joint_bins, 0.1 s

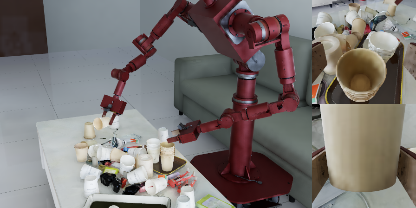R joints -16 67 38 -58 43 39 -10, 551 -267 132, 47 23 -85, 56 -82 9, 56. L joints 62 82 -51 -82 -2 2 1, 322 162 186, 69 -60 -41, -63 -77 6, 73. Camera 964 1673 955, -33 -88 -34, -94 35 0

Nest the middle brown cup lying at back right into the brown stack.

128 129 126 128 129 124 124 187 128 128 128 128 128 128 128 255
